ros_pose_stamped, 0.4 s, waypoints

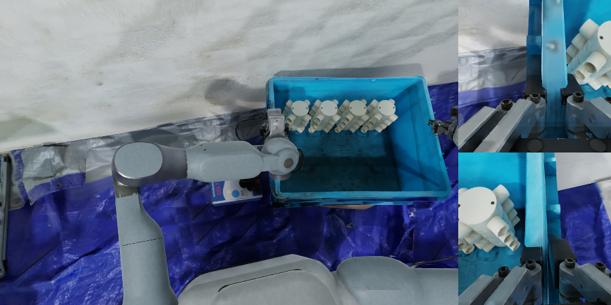R 401 -738 425, 62 -10 -78, -21 -98 -4, 7. L 513 -202 421, 62 -20 -76, -17 -98 11, 8. Camera 162 28 1364, 28 -6 -96, -21 -98 0
right_pose: {position: {x: 0.4014, y: -0.7382, z: 0.4249}, orientation: {x: 0.937, y: -0.107, z: 0.333, w: 0.016}}
right_gripper: {position: 0.0071}
left_pose: {position: {x: 0.5131, y: -0.2021, z: 0.4213}, orientation: {x: 0.936, y: -0.063, z: 0.335, w: 0.084}}
left_gripper: {position: 0.0080}

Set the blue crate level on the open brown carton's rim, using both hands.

right_pose: {position: {x: 0.3977, y: -0.7412, z: 0.4107}, orientation: {x: 0.937, y: -0.110, z: 0.331, w: 0.017}}
right_gripper: {position: 0.0000}
left_pose: {position: {x: 0.5106, y: -0.2039, z: 0.4064}, orientation: {x: 0.937, y: -0.062, z: 0.332, w: 0.085}}
left_gripper: {position: 0.0000}
